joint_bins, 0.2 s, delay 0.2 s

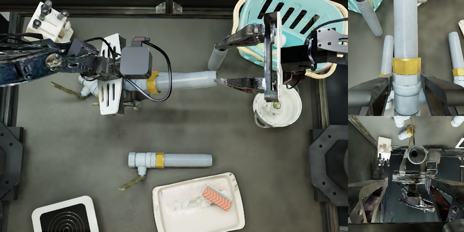R joints -44 -18 39 70 37 89, 188 -98 252, 4 88 -47, -100 2 -4, 58. L joints 28 -1 24 -31 36 52, 170 47 158, 0 -63 -78, -100 -1 1, 37. Camera 15 -5 734, 15 -2 -99, 1 -100 2

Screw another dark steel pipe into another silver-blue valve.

127 129 126 125 130 52 232 119 137 121 147 133 107 0
